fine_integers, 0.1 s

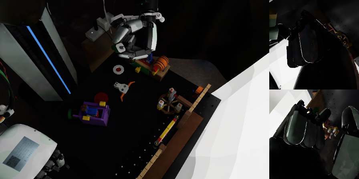R 429 -281 215, -1 42 -91, -100 -2 0, 24, tips 38 97 70, 40 47 74, 24 75 5, 40 72 -8, 55 71 -20. L 383 45 262, 3 -92 39, 56 -31 -77, 21, tips 18 -95 80, 18 -48 81, 14 -73 18, 31 -74 7, 48 -74 -3. Camera 628 -214 665, -28 38 -88, 80 59 0
42935,-28060,21548,-20046,19597,4375,2421,3832,9655,6955,3956,4726,7420,2410,7472,543,3991,7212,-776,5520,7050,-1956,38297,4488,26218,4032,14422,-21601,2070,1809,-9535,7993,1767,-4766,8127,1428,-7321,1781,3090,-7353,743,4777,-7364,-283

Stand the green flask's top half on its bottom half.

42935,-28058,21549,-20036,19592,4377,2813,3831,9627,6952,3955,4751,7412,2409,7472,542,3991,7212,-776,5518,7050,-1959,38373,4741,26196,3920,14407,-21598,0,1799,-9622,8013,1765,-4700,8149,1422,-7321,1770,3088,-7353,739,4775,-7364,-285
